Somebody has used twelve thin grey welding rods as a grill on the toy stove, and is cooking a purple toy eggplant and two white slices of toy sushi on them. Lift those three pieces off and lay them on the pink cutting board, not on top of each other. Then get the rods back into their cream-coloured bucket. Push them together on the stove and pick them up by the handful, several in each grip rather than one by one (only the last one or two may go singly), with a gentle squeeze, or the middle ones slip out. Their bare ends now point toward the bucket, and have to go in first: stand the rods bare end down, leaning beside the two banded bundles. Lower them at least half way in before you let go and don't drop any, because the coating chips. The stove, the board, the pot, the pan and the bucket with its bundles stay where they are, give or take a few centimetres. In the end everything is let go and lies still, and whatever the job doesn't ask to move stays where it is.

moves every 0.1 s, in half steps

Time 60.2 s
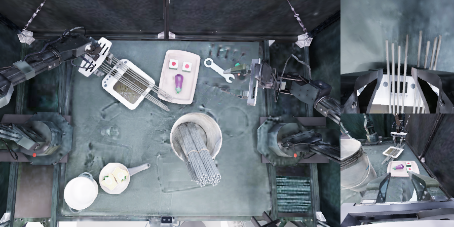C583 R546681301408536518519498598052 L439711322501600505444505418043

L493516491
L493510491
L493508491
L495506493
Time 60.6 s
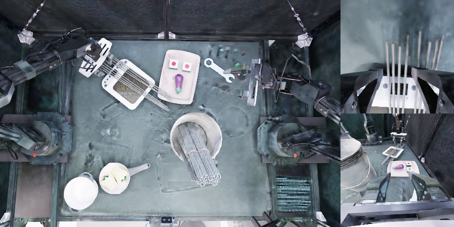C583 R546681301408536518519498598052 L439712322501600505444505418043

L495506493
L495504493
L496502496
hold
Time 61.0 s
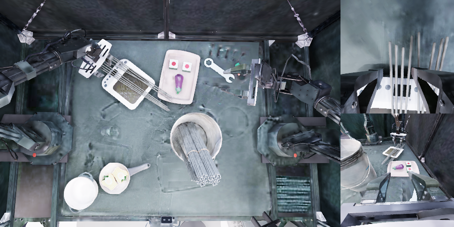C583 R546681301408536518519498598052 L438713321500600504444504418043

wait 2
L500498502
L502496502
L502496504
L504494504
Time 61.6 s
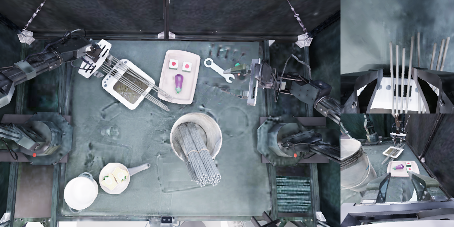C583 R546681301408536518519498598052 L438713321500600504444503418043

L505490507
L507488509
L507486509
L507484509
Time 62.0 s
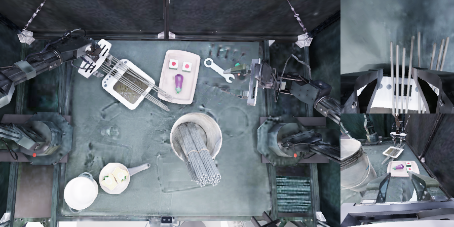C583 R546681301408536518519498598052 L438713321499600503444502417043

L507484509
L507480509
L507478509
L507478509
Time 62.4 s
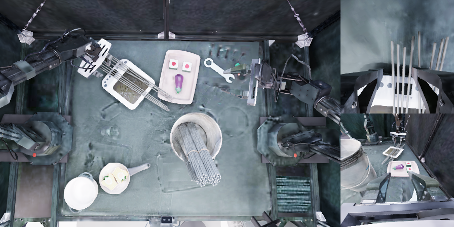C583 R546681301408536518519498598052 L438712321499600503444502417043

L506478505
L502478500
L502480502
L502486502
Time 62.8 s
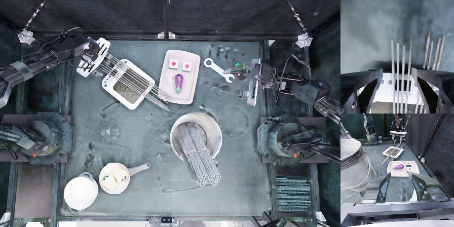C583 R546681301408536518519498598052 L438710321500600504444503418043

L502492500
L502492500
L502492500
L502494500
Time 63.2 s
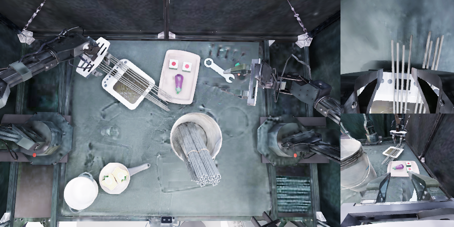C583 R546681301408536518519498598052 L438709321500600504444503418043

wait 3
L502506500
L502512500
L502518500
L502522500
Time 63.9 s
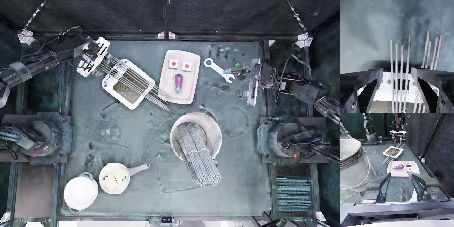C583 R546681301408536518519498598052 L438709321501600505444505418043

L500526498
L498526498
L500520498
L498516496
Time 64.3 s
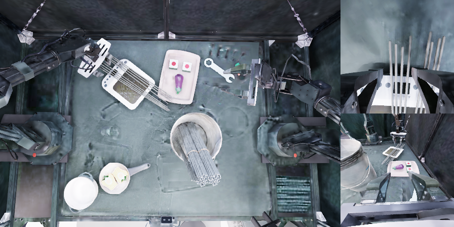C583 R546681301408536518519498598052 L438712321501600505444505418043

L498512496
L498510496
L498510498
L500510498
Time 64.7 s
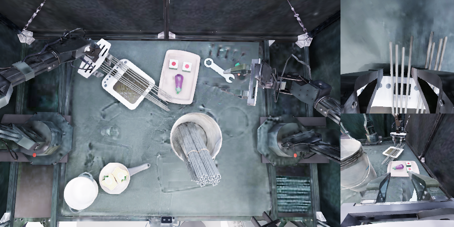C583 R546681301408536518519498598052 L438712321501600505444504418043

L500508498
hold
hold
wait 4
L500500500502502500494
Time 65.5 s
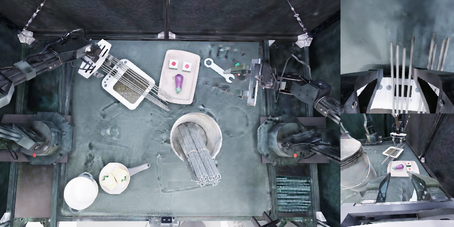C583 R546681301408536518519498598052 L438713321500600504443504418042

L500500500502502500494
L500498500500500500488
L500498498500500500488
L500500498500500500488
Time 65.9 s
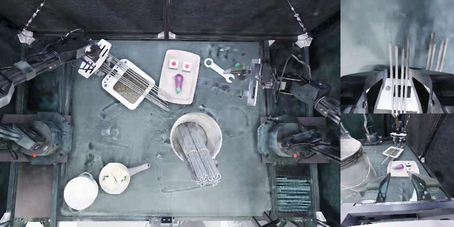C583 R546681301408536518519498598052 L438713321500600505443504418027

L500500500500500500488
L500500498500500500488
L500498498500500500489
L500500498500500500491
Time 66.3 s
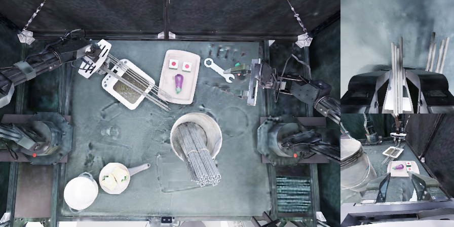C583 R546681301408536518519498598052 L438713321500600505443504418012

L500498500500500500493
L500498500500500500494
L500498500500500500495
L500498500500500500495
